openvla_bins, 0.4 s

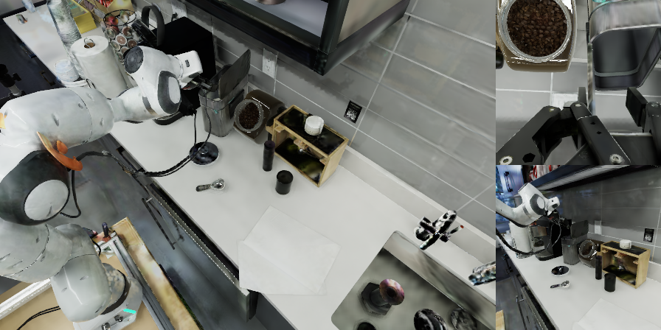R -134 -288 998, 44 -8 90, -80 -50 35, 44. Camera 956, 0 -58 -81

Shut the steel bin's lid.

152 132 121 133 114 103 0
